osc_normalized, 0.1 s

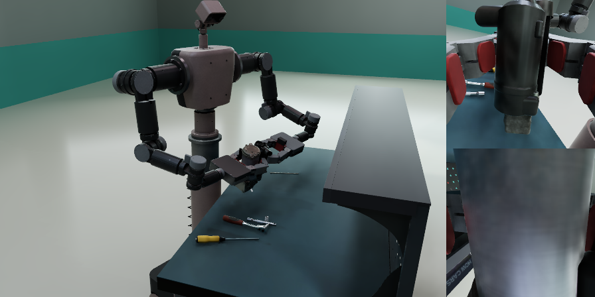R 304 45 218, -2 100 -3, -96 -1 29, 16. L 305 55 227, 2 -100 0, -97 -2 23, 54. Base. Camera 1330 -1320 883, -63 69 -34, 74 68 0

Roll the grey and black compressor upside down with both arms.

[-0.006, 0.000, -0.003, 0.001, 0.299, 0.002, 0.96, -0.004, 0.003, -0.001, 0.001, 0.332, 0.000, 0.02, 0.000, 0.000, 0.000]
